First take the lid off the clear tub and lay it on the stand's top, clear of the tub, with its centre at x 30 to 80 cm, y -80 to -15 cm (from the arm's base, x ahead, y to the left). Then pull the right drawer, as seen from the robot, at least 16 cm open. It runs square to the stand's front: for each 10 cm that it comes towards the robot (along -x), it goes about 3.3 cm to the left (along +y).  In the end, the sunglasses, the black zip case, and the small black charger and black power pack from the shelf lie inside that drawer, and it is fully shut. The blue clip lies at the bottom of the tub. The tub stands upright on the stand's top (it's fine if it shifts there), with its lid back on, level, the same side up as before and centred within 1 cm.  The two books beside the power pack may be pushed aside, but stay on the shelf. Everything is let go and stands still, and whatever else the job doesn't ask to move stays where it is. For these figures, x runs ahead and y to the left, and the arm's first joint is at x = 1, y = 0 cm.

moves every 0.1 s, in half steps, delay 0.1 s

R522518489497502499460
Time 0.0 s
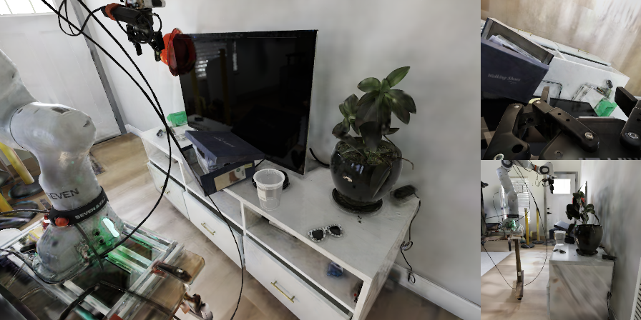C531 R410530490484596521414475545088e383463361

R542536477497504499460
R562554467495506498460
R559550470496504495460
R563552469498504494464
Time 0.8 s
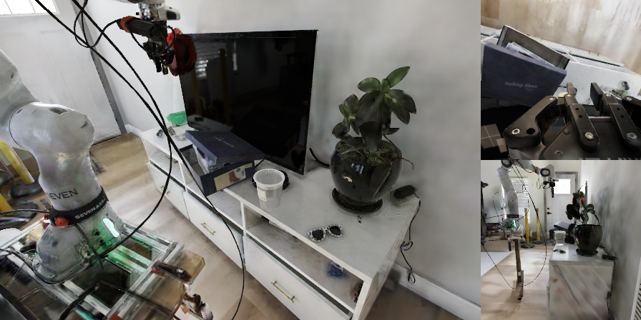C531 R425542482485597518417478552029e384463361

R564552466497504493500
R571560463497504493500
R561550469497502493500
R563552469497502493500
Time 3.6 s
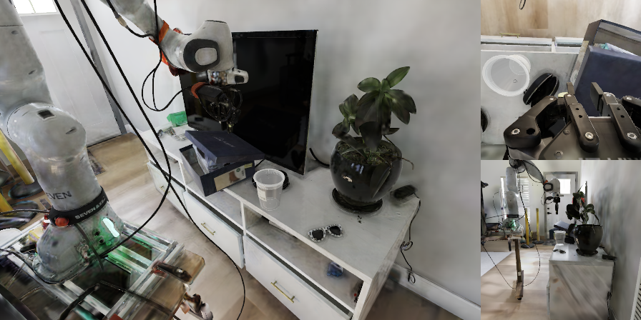C531 R482593450497600504430495571029e405466383

R574550475493502494500
R581556470493502494500
R570546475495502493500
R568554477496500495500
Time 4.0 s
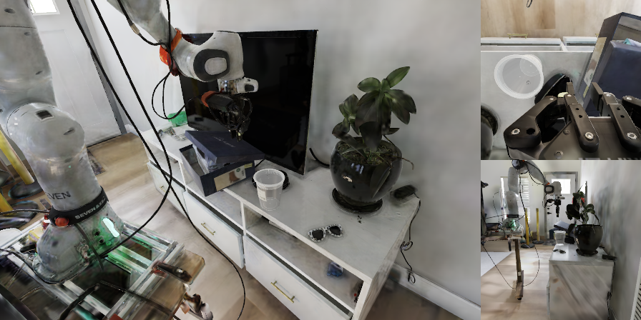C531 R491601446498600502432498573029e410469388

R565560481
R566566482
R558558488499500498500
R551556493
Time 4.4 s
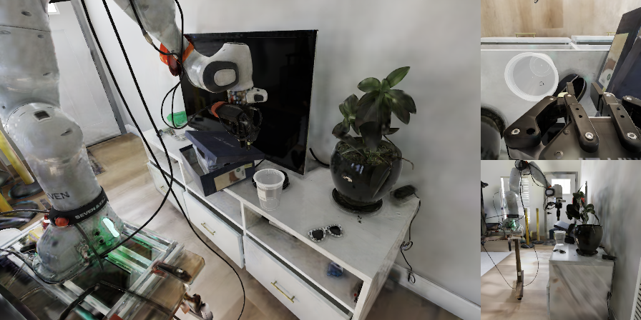C531 R497608442500600500432500573029e415472393

R544548498
R539542502
R535538501
R531532503
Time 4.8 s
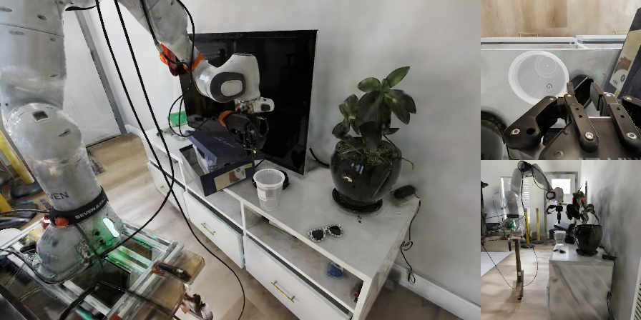C531 R502616440500600498433501574029e421476398

R527526504
R524522506
R522518506
R520518507
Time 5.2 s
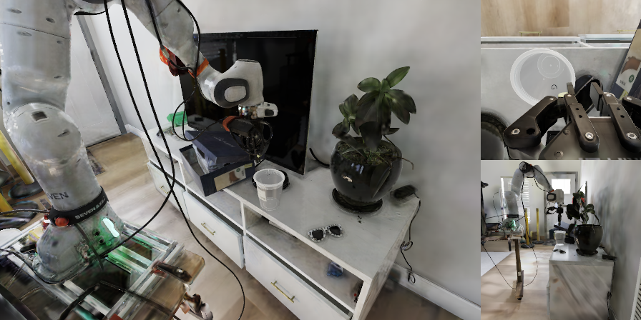C531 R505620439500600498433501574029e424478400

R520518507
R516514509
R514510509
R511506511
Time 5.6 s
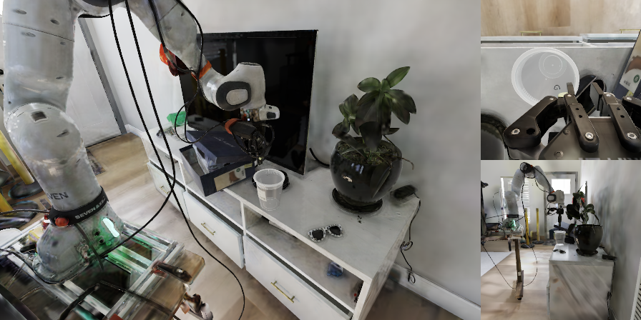C531 R506622439500600498433501574029e425480401

R509502512
R508500510
R508500510
R507502508
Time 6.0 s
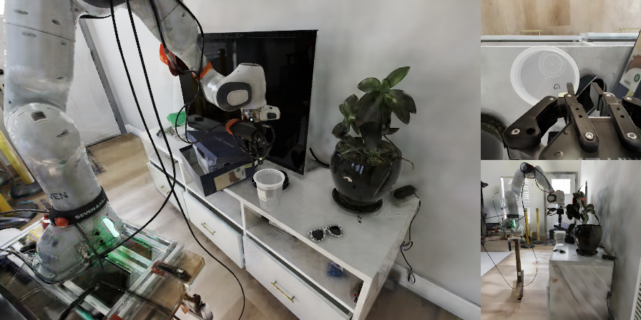C531 R506622440500600499432501574029e426480401

R506502504
R503502503
hold
hold
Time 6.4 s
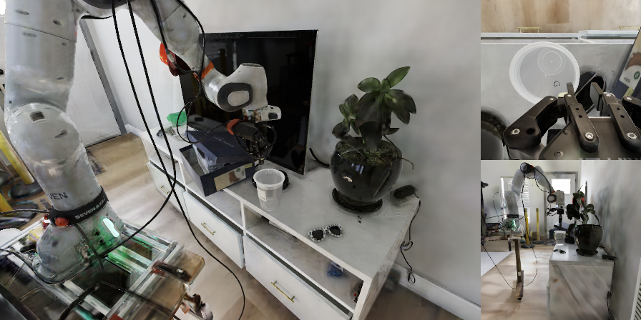C531 R507622440500600500432500573029e427481401

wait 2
R499518496
R499534496
R498544494
R498548494
R499542496
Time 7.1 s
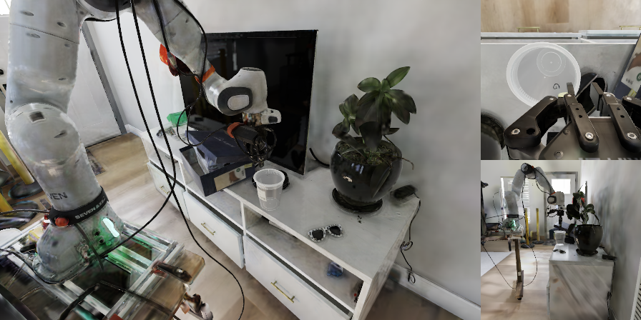C531 R507627440500600500432500573029e428483402

R499532498
R500524500
R502516499
R503514501
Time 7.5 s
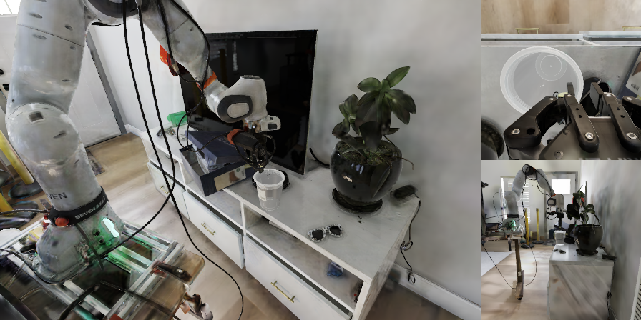C531 R507632440500600500432500573029e430485404

R503516501
R501518502
R500514500
R500508500
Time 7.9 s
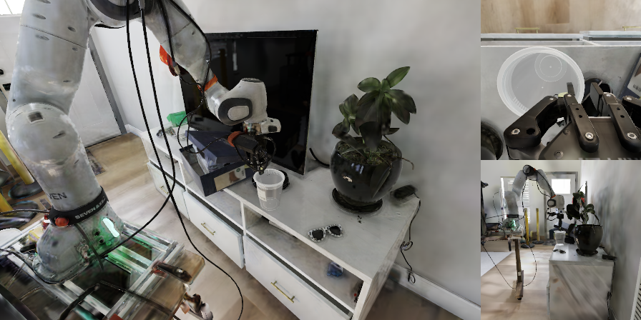C531 R507634440500600500432500573029e431486405

hold
hold
hold
R500502500500500500472
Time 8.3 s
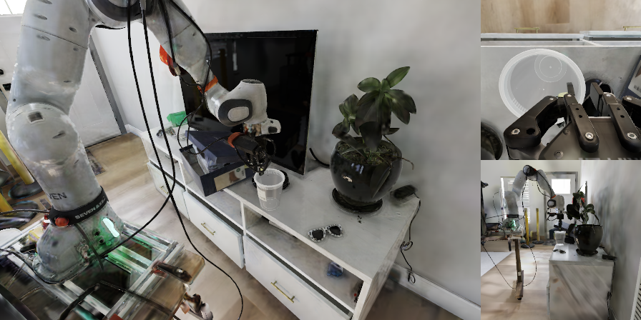C531 R507634440500600500432500573029e431486405

R500500500500500500472
R500500500500500500476
R500500500500500500486
R499500498500500500489
